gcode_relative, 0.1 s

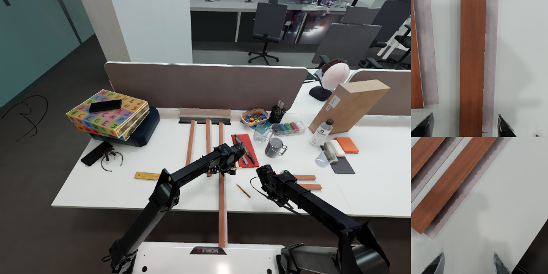R 256 -313 68, 28 -43 -86, -81 -59 3, 38. L 372 -72 59, 30 0 -95, -3 -100 -1, 47. Camera -59 14 813, 66 0 -76, 2 -100 2

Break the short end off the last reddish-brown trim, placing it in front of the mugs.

T1 G91 G1 X-4.1 Y9.8 Z0.3 A0.2 B0.0 C2.3 S38.7
T2 G91 G1 X0.0 Y0.0 Z0.0 A0.0 B0.0 C0.0 S48.3
